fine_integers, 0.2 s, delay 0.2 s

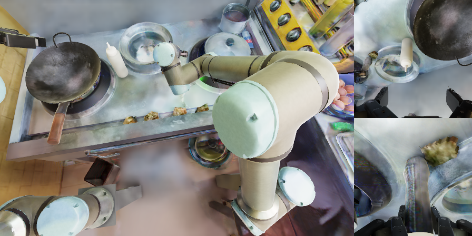R 681 -61 124, 68 -21 -70, 29 96 0, 41. L 498 380 427, 60 -30 -74, 45 89 0, 88. Camera 74 12 774, 35 -5 -94, -13 -99 0
68091,-6059,12423,3487,23252,-1516,4089,49832,38007,42688,5647,23511,-2174,8760

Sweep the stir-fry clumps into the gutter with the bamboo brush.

69709,-4952,12228,3500,23293,-1528,91,49834,38015,42699,5648,23517,-2174,8760
